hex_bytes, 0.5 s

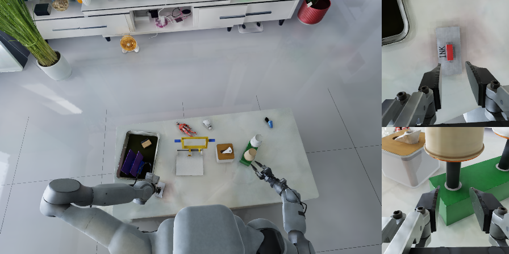R 413 1383 365, -51 38 77, 83 0 55, 36. L -219 1334 195, 6 99 16, 97 -2 -26, 27. Camera 1474, -1 91 42, 100 1 0

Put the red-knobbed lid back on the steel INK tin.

done
